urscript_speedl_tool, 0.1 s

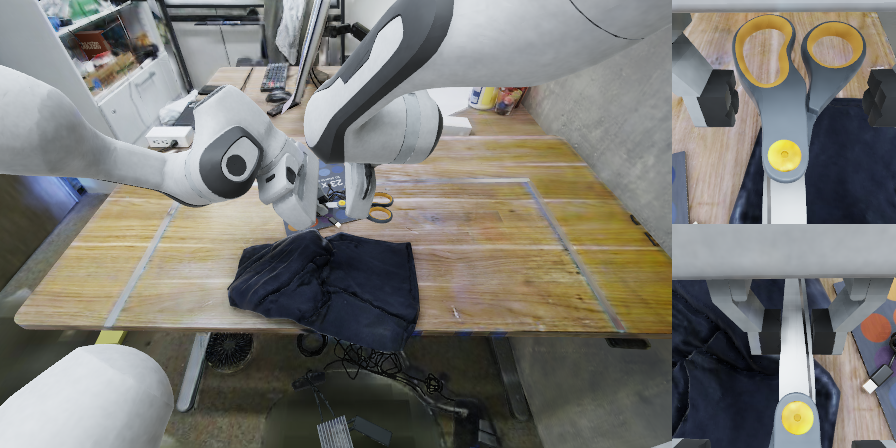R 21 425 473, -21 98 -1, 0 1 100, 55. L -35 447 480, 58 81 0, 0 0 -100, 15. Camera 616, -1 73 69, 100 2 0

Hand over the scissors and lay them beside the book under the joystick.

speedl(in_tool([-0.071, 0.023, -0.133, 0.00, 0.48, 0.00]), a=5) # right
rq_move(0) # right
speedl(in_tool([-0.060, -0.020, -0.035, 0.05, -0.01, -0.05]), a=5) # left
rq_move(255) # left
